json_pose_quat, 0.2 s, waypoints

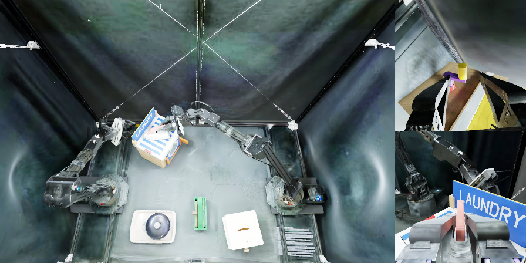R 281 187 249, -27 95 -18, 96 27 1, 10. L 331 355 151, 64 -48 -60, 52 -31 80, 47. Camera -219 12 1231, 44 -1 -90, 1 -100 1
{"right": {"position": [0.281, 0.187, 0.249], "rotation": [0.507, -0.461, -0.616, -0.388], "gripper": 0.010}, "left": {"position": [0.331, 0.355, 0.151], "rotation": [0.405, 0.787, 0.425, 0.189], "gripper": 0.047}}

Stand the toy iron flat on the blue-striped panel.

{"right": {"position": [0.280, 0.186, 0.260], "rotation": [0.509, -0.455, -0.615, -0.395], "gripper": 0.000}, "left": {"position": [0.329, 0.354, 0.150], "rotation": [0.403, 0.790, 0.419, 0.197], "gripper": 0.046}}
